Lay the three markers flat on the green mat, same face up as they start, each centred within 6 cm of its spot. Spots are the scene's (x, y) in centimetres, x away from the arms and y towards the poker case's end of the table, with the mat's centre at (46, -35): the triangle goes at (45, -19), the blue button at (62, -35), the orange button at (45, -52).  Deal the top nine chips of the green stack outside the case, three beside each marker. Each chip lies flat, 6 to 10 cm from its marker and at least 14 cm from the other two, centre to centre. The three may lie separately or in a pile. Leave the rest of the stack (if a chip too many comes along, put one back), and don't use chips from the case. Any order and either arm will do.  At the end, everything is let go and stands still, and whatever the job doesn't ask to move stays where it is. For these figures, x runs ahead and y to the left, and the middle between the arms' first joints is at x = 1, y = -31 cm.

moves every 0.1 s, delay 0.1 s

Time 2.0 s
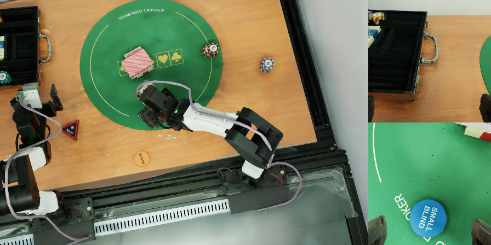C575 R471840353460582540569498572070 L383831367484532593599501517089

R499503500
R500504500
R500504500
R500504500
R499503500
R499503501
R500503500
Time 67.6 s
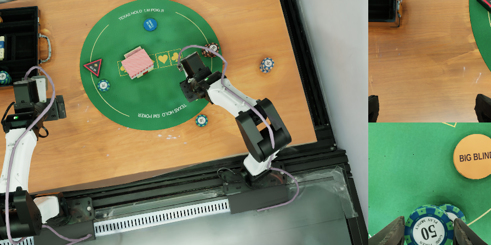C575 R504844372481592535586499550039 L393827351491586551599503511081

R473489587503501501490
R476492583501501500490
R479493578500501499490
R481494575499501499490
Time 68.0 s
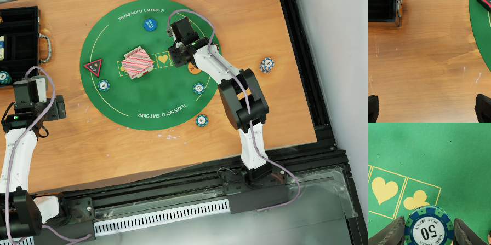C575 R494843405480589540588499547039 L393827351491586551599503511081

R485497562498501499490
R488499552497501498490
R493507535496500498490
R495512524496500498490
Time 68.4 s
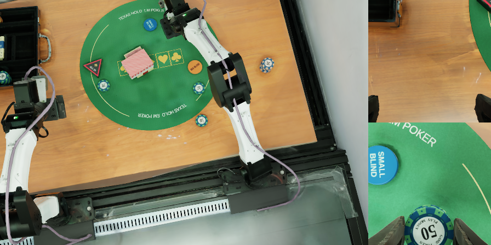C575 R488843426480588543590499544039 L393827351491586551599503511081

R500518509496499498490
R502519502497499498490
R502513499
R501508501
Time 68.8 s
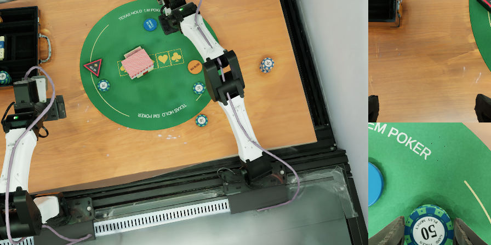C575 R486850432482590540590499543039 L393827351491586551599503511081

R501505502
R500503503
R500502503
R500502502
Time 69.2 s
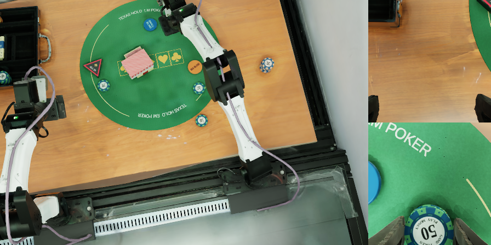C575 R486851432482590539590499543039 L393827351491586551599503511081

R501501502
R501501502
R501501502
R501501502
R501501502
R501501502
R501501502
R501501502
R501501502
R501501502
R501501502
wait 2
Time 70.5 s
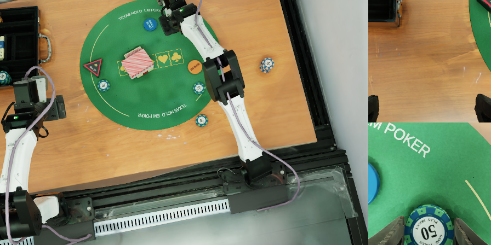C575 R486852432482590540590498544039 L393827351491586551599503511081

hold
R498497500500500500514
R498495500500500500506
R498494500500500500520
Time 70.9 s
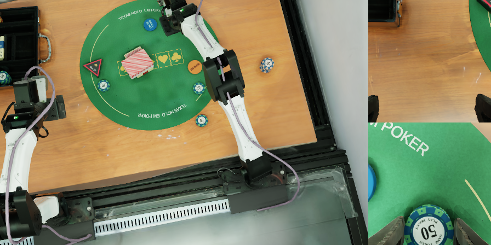C575 R487852432483590539590498544039 L393827351491586551599503511081

R498493500500500500512
R498490500500500500510
R498487500
R499473500
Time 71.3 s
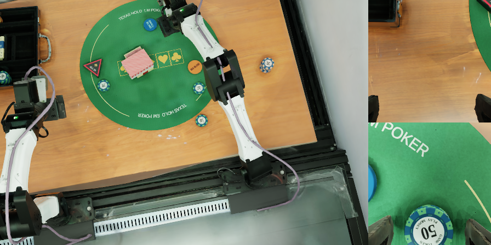C575 R487852432482590540590498544059 L393827351491586551599503511081

R499461499
R504448495500502500500
R509442489499504500500
R520447477498506499500
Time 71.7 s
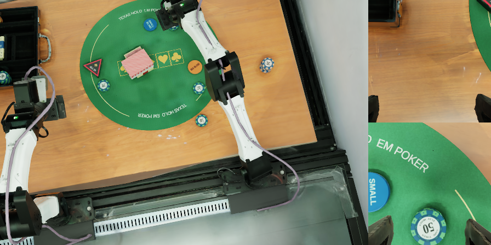C575 R486843434482589541590498544059 L393827351491586551599503511081

R529439472500508500500
R540433467503510501506
R548434464506512502506
R555447461507514502508
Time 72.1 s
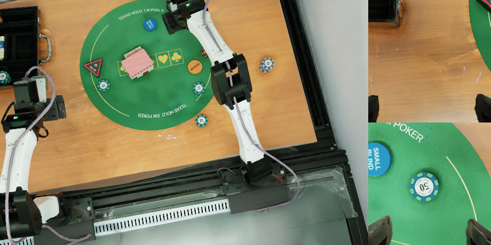C575 R494834424485592537591499541063 L393827351491586551599503511081

R559461459508515502500
R560472458508516502506
R561477459509516502500
R560478461510516502506
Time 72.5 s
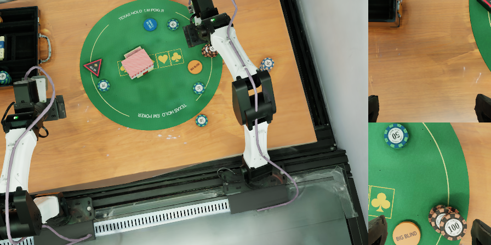C575 R513826408489591539595498530070 L393827351491586551599503511081

R560480461510516502500
R560482460509516502505
R561484458508515501500
R556490460507513501500
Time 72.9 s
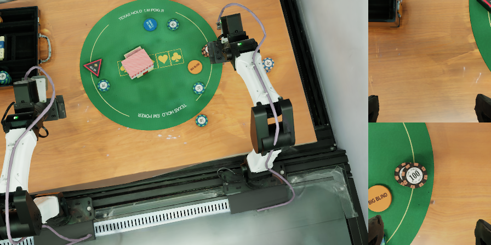C575 R533824394494589545599498516076 L393827351491586551599503511081

R551496462506510501500
R534506473505506501500
R520514483504503500500
R506510494503500500500
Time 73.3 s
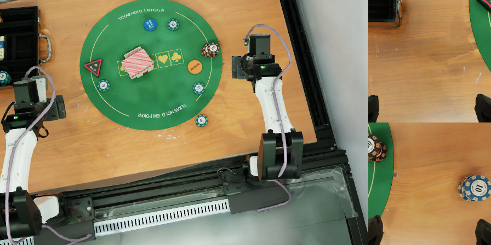C575 R549825382500587549600498503077 L393827351491586551599503511081

R500504500503499500500
R500495504504500500500
R500494503504500501500
R500496500
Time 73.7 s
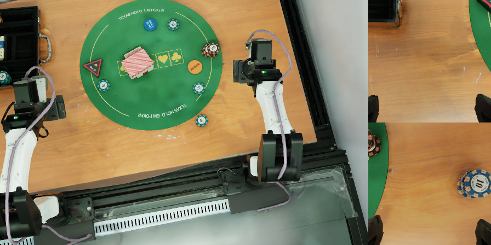C575 R550827382500587550600498503077 L393827351491586551599503511081

R500496499
R499496498
R500496499
R500496499
R500496499
R500496498
R500496498
R500496498
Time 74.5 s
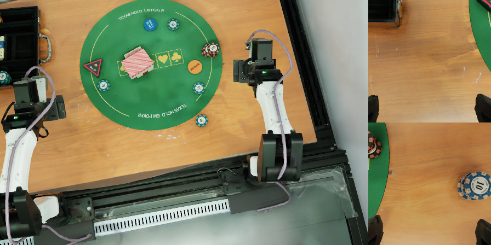C575 R550827382499586550600499503077 L393827351491586551599503511081

R500496499
R500497499
R500497499
R500498499
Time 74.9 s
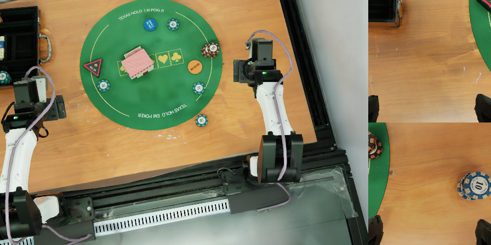C575 R550827382499586551600499503077 L393827351491586551599503511081

R500498499
R500498499
R500498499
hold
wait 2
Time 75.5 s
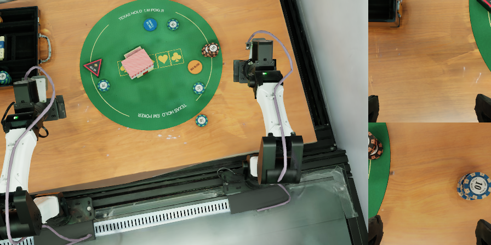C575 R550826382499586552600499503077 L393827351491586551599503511081

hold
hold
hold
hold
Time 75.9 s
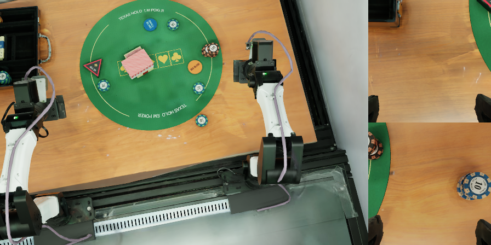C575 R550826382499586552600499503077 L393827351491586551599503511081

hold
hold
hold
hold
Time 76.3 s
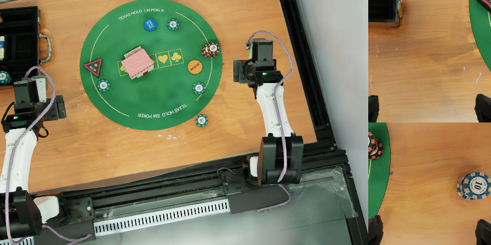C575 R550826382499586552600499503077 L393827351491586551599503511081

hold
hold
hold
hold
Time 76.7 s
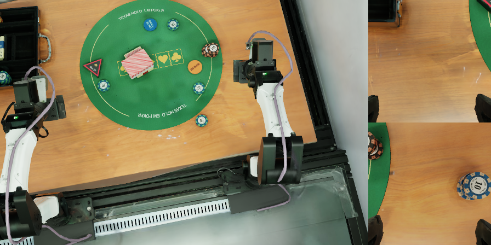C575 R550826382499586552600499503077 L393827351491586551599503511081

done
